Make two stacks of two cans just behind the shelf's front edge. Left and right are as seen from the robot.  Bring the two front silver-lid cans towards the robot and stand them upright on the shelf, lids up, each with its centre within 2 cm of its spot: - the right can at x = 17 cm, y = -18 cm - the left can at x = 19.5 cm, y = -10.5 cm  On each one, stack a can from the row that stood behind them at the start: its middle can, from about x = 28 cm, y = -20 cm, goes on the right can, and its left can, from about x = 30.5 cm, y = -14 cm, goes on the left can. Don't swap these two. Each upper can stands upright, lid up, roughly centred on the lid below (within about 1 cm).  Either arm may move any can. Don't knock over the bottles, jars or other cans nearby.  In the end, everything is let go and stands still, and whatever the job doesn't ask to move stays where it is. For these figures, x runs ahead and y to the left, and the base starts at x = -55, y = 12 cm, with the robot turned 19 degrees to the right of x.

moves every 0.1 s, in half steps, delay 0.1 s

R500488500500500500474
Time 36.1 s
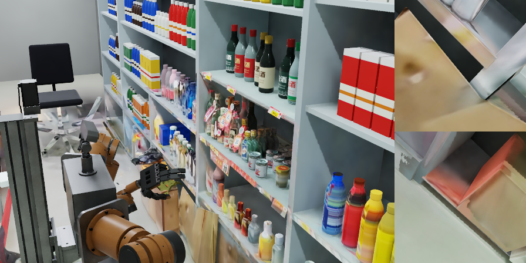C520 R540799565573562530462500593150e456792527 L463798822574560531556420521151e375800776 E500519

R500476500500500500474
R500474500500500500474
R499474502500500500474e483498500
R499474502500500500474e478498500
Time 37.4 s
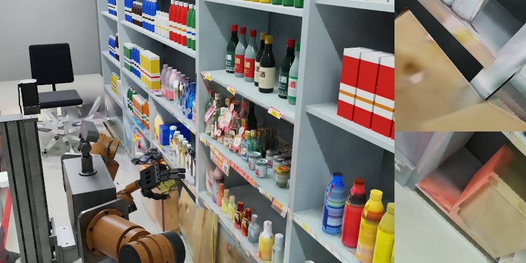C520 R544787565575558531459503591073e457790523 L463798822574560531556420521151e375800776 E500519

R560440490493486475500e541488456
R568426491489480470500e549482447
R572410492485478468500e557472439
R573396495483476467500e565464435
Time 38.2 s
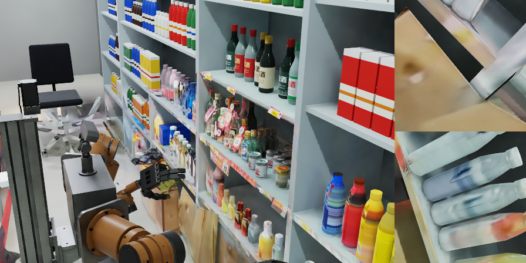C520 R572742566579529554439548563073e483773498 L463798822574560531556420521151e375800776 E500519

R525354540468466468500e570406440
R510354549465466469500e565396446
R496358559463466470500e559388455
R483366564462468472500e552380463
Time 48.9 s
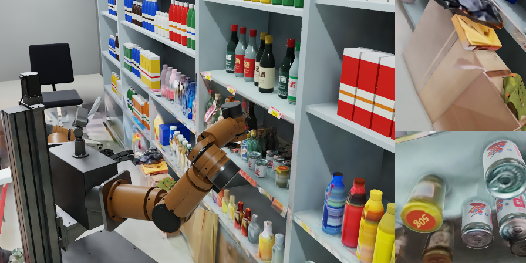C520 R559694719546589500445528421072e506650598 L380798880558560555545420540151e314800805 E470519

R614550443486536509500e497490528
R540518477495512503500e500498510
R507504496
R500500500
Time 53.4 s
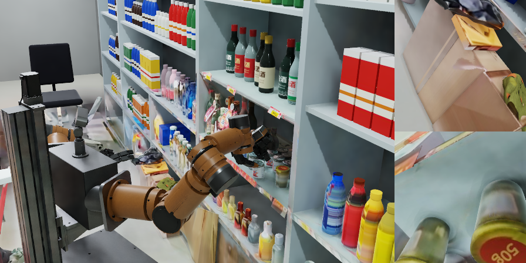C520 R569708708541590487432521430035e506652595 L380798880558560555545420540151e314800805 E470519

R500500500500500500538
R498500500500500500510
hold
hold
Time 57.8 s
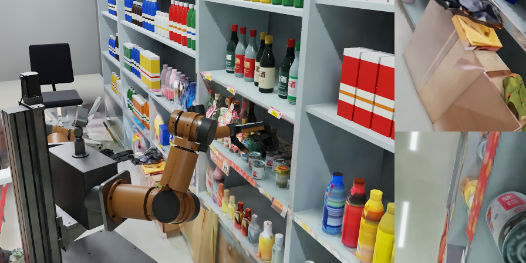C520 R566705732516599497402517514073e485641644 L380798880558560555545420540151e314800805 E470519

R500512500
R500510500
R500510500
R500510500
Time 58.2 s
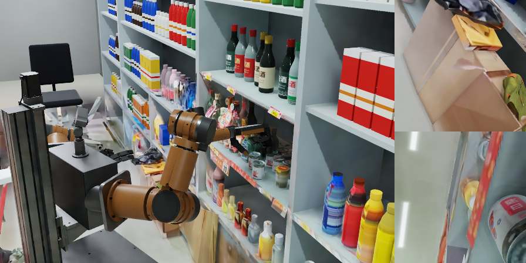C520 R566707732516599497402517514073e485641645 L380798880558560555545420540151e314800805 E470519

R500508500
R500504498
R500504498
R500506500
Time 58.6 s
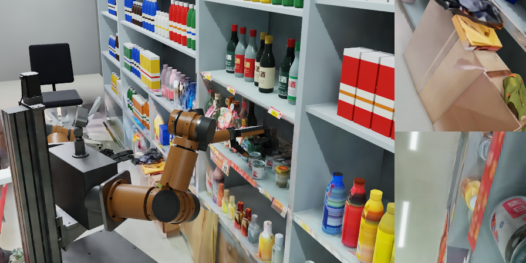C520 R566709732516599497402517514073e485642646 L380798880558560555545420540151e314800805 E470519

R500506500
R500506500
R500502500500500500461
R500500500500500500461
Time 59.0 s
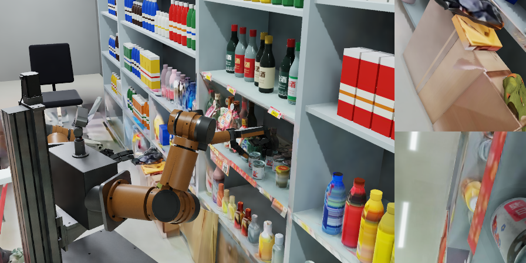C520 R566710732516599497402517514037e485642647 L380798880558560555545420540151e314800805 E470519

R500500500500500500494
hold
hold
hold
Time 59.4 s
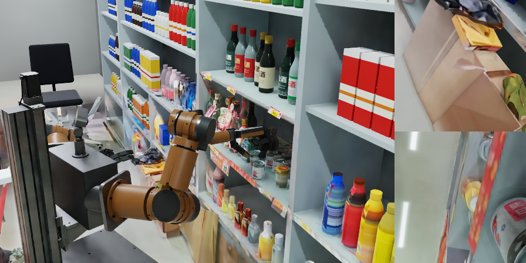C520 R566709732516599497402517514036e485642646 L380798880558560555545420540151e314800805 E470519

hold
R500490500
R500480500
R500486502
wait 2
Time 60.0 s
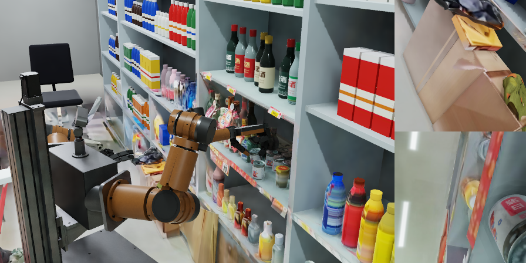C520 R566707732516599497402517514036e485641644 L380798880558560555545420540151e314800805 E470519

hold
R494502492500488500500
R485504486500478500500
R484502482500478500500
R486500482500476500500
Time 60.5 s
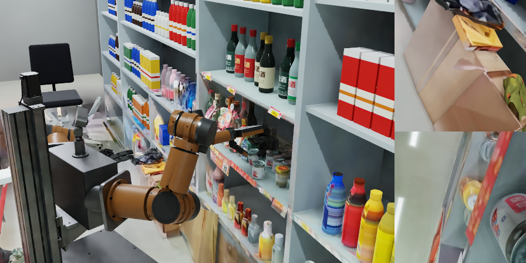C520 R563708731517599499401517500036e487640637 L379798880558560555545420540151e314800805 E470519

R486500482500476500500
R487502485500478500500
R492502492500488500500
R495506495500494502500
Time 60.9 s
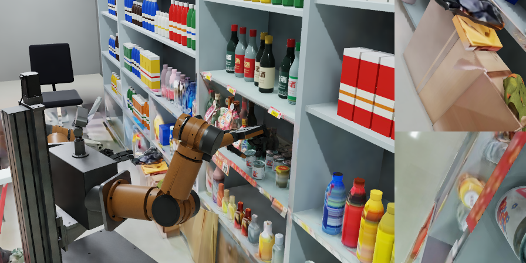C520 R560708728516599502403516485036e493640626 L379798880558560555545420540151e314800805 E470519

R495510495500492500500
R499512498
R500512500
R500508500498500500538
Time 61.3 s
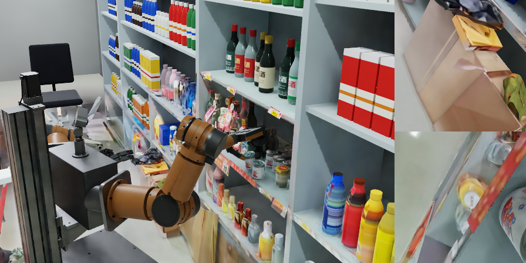C520 R560710727517599502403517482036e495641625 L379798880558560555545420540151e314800805 E470519

R498502500500500500538
R500500500500500500510
hold
hold
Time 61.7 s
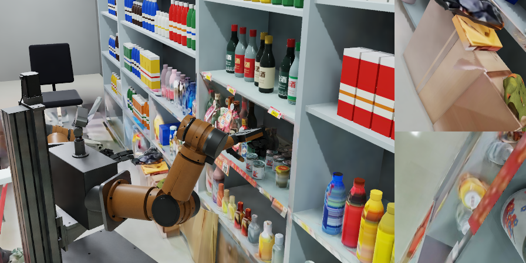C520 R560710727517599502403517482073e495641625 L379798880558560555545420540151e314800805 E470519

hold
R500492500
R500482500
R500478500
R500480500e497500485
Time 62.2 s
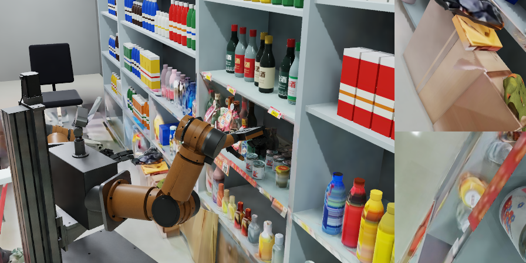C520 R560708727517599502403517482073e493641623 L379798880558560555545420540151e314800805 E470519

R500480500e499500485
R500478500
R500486500
hold
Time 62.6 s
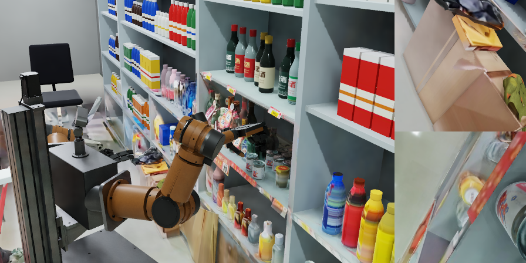C520 R560704727517599502403517482073e492641621 L379798880558560555545420540151e314800805 E470519

hold
hold
R500500498e501500494
R502498492498496501500e504502482
R502494484493490503500e504506466
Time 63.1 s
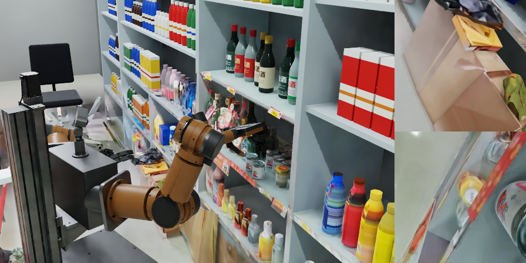C520 R560704726516599501403516480073e493641619 L379798880558560555545420540151e314800805 E470519

R502488476494488501500e506510450
R499482471494484499500e510514441
R493480470492478498500e510518432
R489476471497474497500e513524429
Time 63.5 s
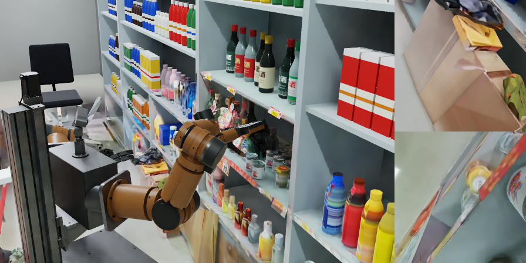C520 R558700720518598496408515463073e495645605 L379798880558560555545420540151e314800805 E470519

R484470474499470496500e515530428
R480468473500468492500e517534430
R479464476506468491500e520536433
R478466478507468487500e523538440
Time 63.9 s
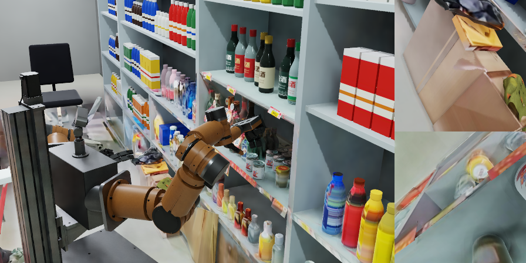C520 R553693714526597503422522441073e498651592 L379798880558560555545420540151e314800805 E470519

R477466482509472488500e516534450
R479470485509476490500e513530462
R484476490506482491500e511524472
R491486494505490495500e508514483
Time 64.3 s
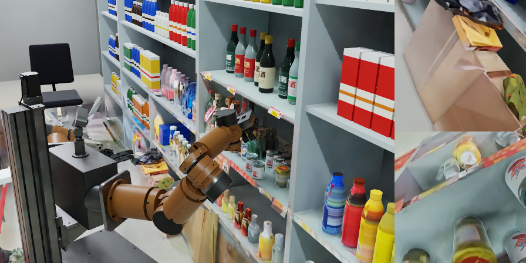C520 R549688712532594512434531431073e500656584 L379798880558560555545420540151e314800805 E470519

R497494497e501506494
hold
hold
hold
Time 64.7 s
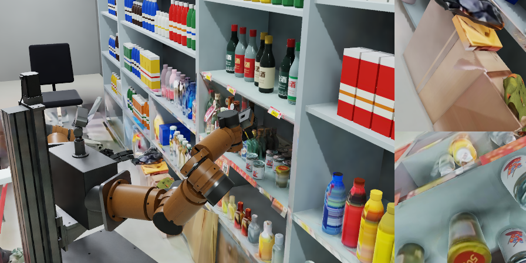C520 R549687711532594514436532431073e501657584 L379798880558560555545420540151e314800805 E470519

hold
R503504503e499496504
R510512509496502501500e500488516
R520522513493504503500e501480531
R528530521493502503500e503474546
R539534526493504504500e506468559
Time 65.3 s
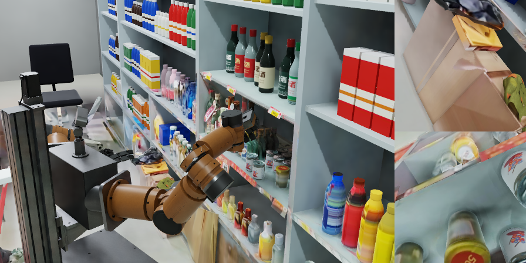C520 R553691714531595510434529430073e501654590 L379798880558560555545420540151e314800805 E470519

R550536530494506501500e508468570
R558534534494506499500e510470578
R566530534495508497500e513474583
R572524536496510491500e513480585
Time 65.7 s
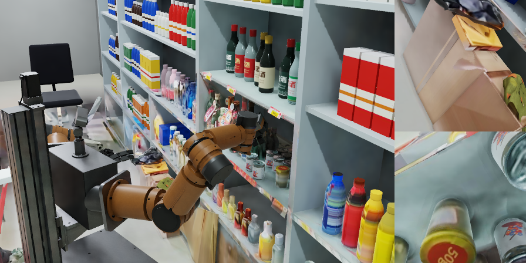C520 R566698722533594505431528433073e503648606 L379798880558560555545420540151e314800805 E470519

R574520536499510487500e513486585
R572514534499508485500e516494582
R567512528499508485500e514498571
R556508524499506485500e513502559
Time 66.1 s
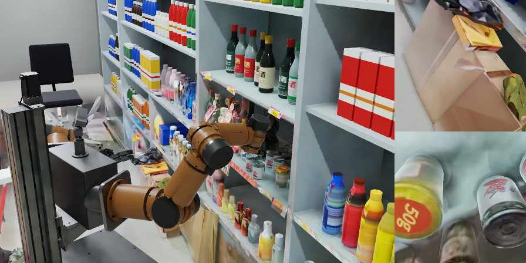C520 R583700730546589502431537437073e506646624 L379798880558560555545420540151e314800805 E470519

R541504516498504489500e508502543
R524502510499502494500e504502526
R507502504e502502509
hold
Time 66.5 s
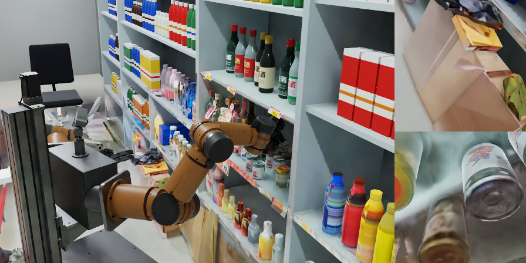C520 R587701732549587501432539438073e508646630 L379798880558560555545420540151e314800805 E470519

hold
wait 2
R500506510500496502500
R501510523500492502500
R503506515500494500500
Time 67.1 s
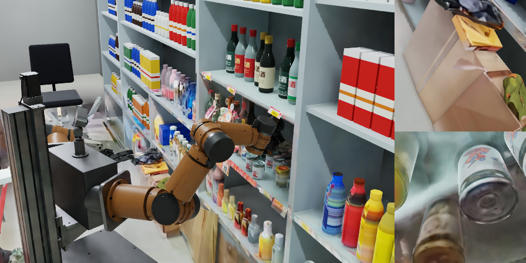C520 R587701734549587502434539436073e510647631 L379798880558560555545420540151e314800805 E470519

R503510513500492500500
R504514519500488500500
R504520517500488500500
R503522513500486500500
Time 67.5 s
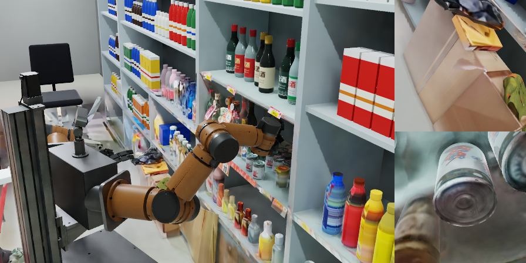C520 R588704738548587507439539431073e514649634 L379798880558560555545420540151e314800805 E470519

R502522509500488500500
R503520505500492500500
R501516502500494500500
R502516500498494500500
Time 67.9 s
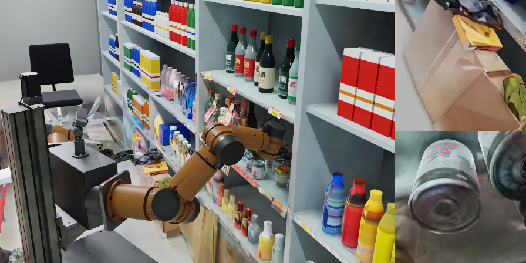C520 R588707739548587511444540427073e519651636 L379798880558560555545420540151e314800805 E470519

R502514500498496500461
R502512499500500500461
R500508498500500502494
R500504498
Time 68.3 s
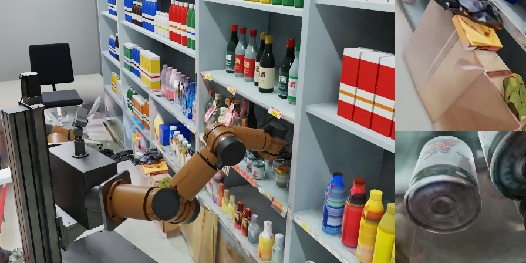C520 R588708739548587511446539426036e520652637 L379798880558560555545420540151e314800805 E470519

hold
hold
hold
R500490498500506500500
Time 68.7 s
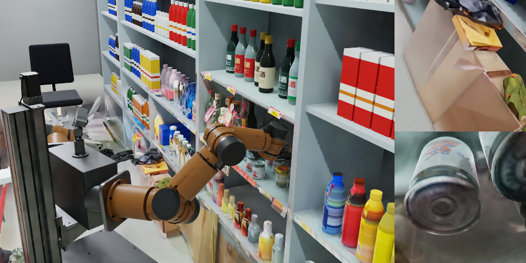C520 R588708739547587511446539426036e519652636 L379798880558560555545420540151e314800805 E470519

R499480496500510500500
R493476494500514498500
R494476492500522498500
R490476491500520500500
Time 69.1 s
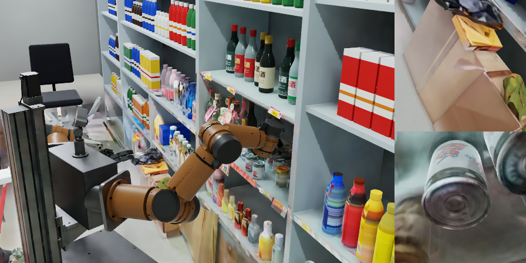C520 R588704738549587505437539433036e513648635 L379798880558560555545420540151e314800805 E470519

R485476492500516500500
R484476496500516500500
R482478498500514500500
R482478498500508500500
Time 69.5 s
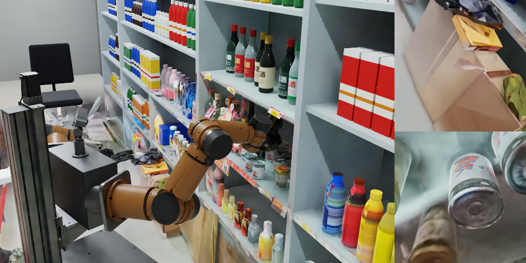C520 R585699736549587498429539442036e504645633 L379798880558560555545420540151e314800805 E470519

R482480498500506500500
R484480498500506500500
R482480500500506500500
R484480498
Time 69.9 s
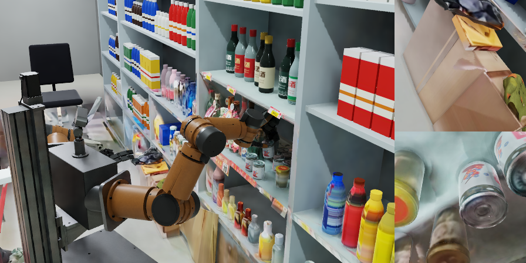C520 R581695736548587496426539445036e498643632 L379798880558560555545420540151e314800805 E470519

R484478496500502500500
R482478496
R482480496500502498500
R483484494
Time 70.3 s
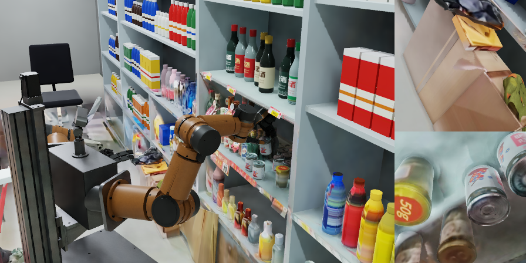C520 R577690735549587495425539447036e493642630 L379798880558560555545420540151e314800805 E470519

R481484493
R489490495
R498498500
R500500500
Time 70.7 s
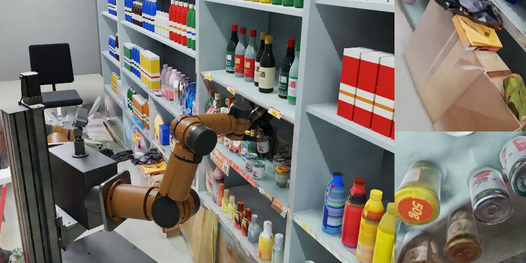C520 R575688734549587495425539447036e490641629 L379798880558560555545420540151e314800805 E470519

hold
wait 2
R491498496
R482496490
R480494489
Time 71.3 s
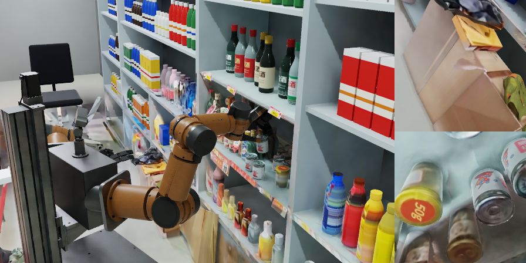C520 R572688733549587495425539447036e488641627 L379798880558560555545420540151e314800805 E470519

R480492491
R487494495
R489498493
R485498492
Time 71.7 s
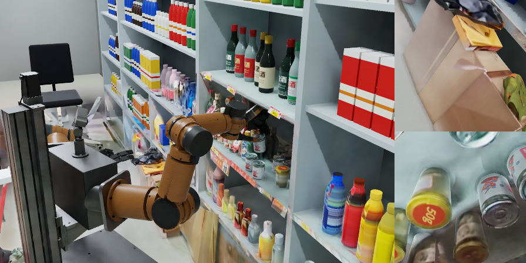C520 R570687731549587495425539447036e486641625 L379798880558560555545420540151e314800805 E470519

R487498493
R487500493
R487500493
R487498495
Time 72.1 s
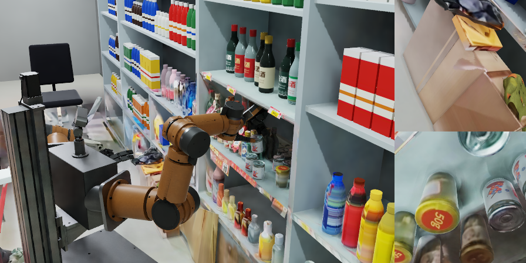C520 R567687730549587495425539447036e483641623 L379798880558560555545420540151e314800805 E470519

R491498496
R493500496
R491502496
R491502496
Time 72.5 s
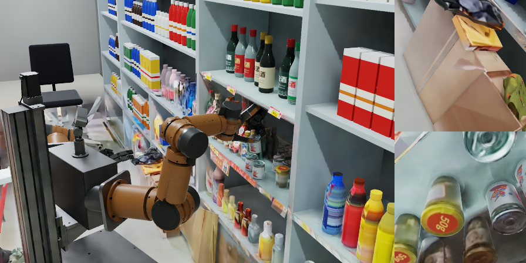C520 R565687729549587495425539447036e482641621 L379798880558560555545420540151e314800805 E470519

R493502496
R495502497
R494502499
R494502499
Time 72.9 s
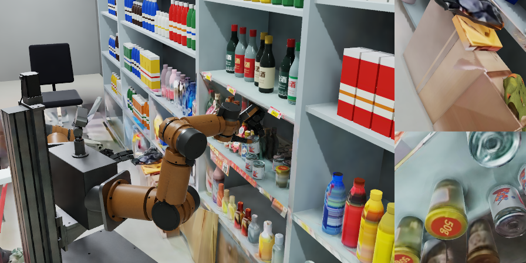C520 R563688728549587495425539447036e481641620 L379798880558560555545420540151e314800805 E470519

R497502497
R497502497
R496502499
R496502499
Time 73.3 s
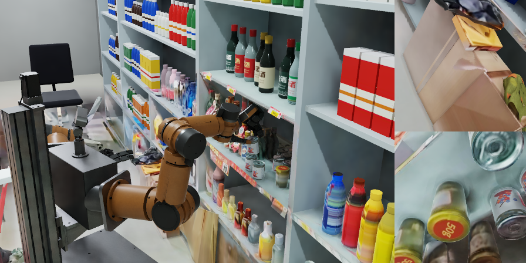C520 R562688728549587495425539447036e480641620 L379798880558560555545420540151e314800805 E470519

R496504499
R496504499
hold
R499502498
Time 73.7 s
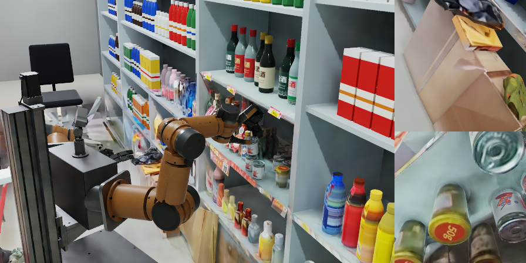C520 R562689728549587495425539447036e480641620 L379798880558560555545420540151e314800805 E470519

R499504498
R498504500
R498504500
R498504500
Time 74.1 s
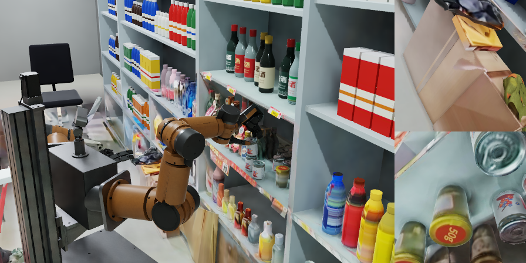C520 R561689727549587495425539447036e479641620 L379798880558560555545420540151e314800805 E470519

hold
R500502500500502500540
R500502500500502500540
R500502500500500500540
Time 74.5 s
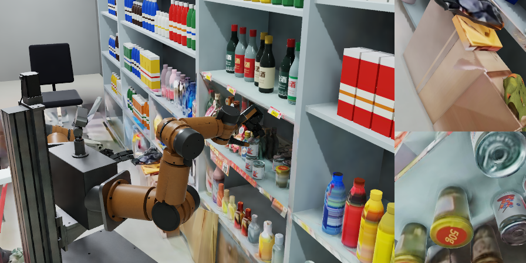C520 R561690727549587495425539447075e479641620 L379798880558560555545420540151e314800805 E470519

R500500500500500500530
R500500500500500500509
hold
hold
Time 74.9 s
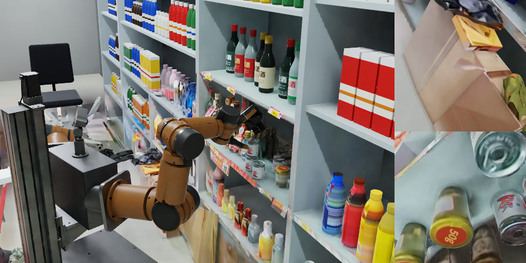C520 R561690727549587495425539447105e479641620 L379798880558560555545420540151e314800805 E470519

hold
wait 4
R515508489501508506500e499500506
R550528463505522522500e499500520
R588544432512538536500e502500535
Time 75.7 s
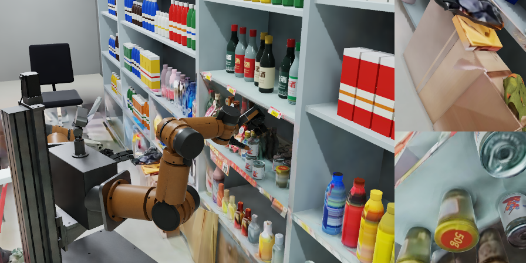C520 R566693723540591493417533454105e479642623 L379798880558560555545420540151e314800805 E470519

R608544408519550540500e502502542
R606532402524552537500e502502542
R587516412522546528500e504502536
R553504443513528513500e501502521
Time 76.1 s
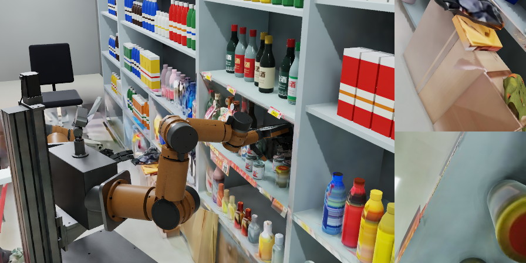C520 R588700704511599501401511493105e479642630 L379798880558560555545420540151e314800805 E470519

R519500480505510503500e502500509
R503502497
hold
hold
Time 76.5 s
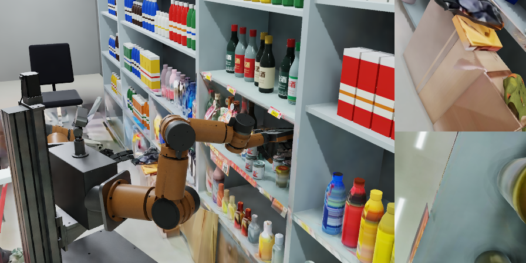C520 R590700701510599503401510498105e480642632 L379798880558560555545420540151e314800805 E470519

hold
R504498501e502500499
R512496501494504499500e504500507
R522494503489508495500e504500519
R531488509486510490500e505502530
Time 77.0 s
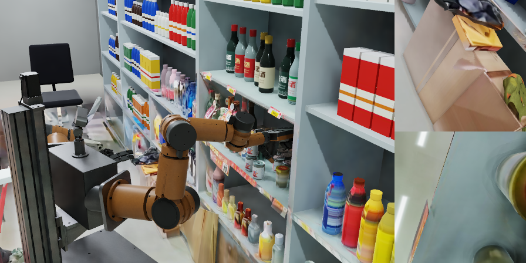C520 R594699701513599496401513502105e481642635 L379798880558560555545420540151e314800805 E470519

R536484513484514490500e507504539
R537480517484516490500e510506545
R536478521482518490500e510508552
R533478526480520489500e511510556
